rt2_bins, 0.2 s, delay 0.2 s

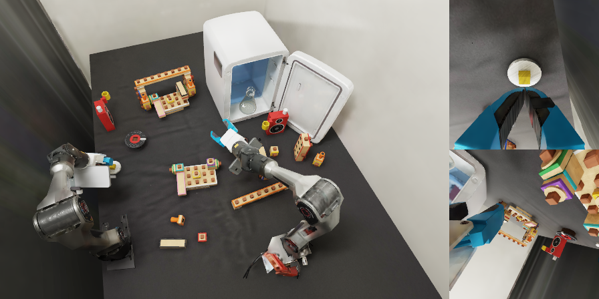R 441 -57 135, 75 29 -60, -60 67 -43, 55. L 330 402 64, 34 -4 -94, 10 99 0, 0. Camera -191 -45 1030, 51 -3 -86, -3 -100 1

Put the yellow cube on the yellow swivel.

0 128 128 128 128 128 128 149 130 128 117 128 128 126 165
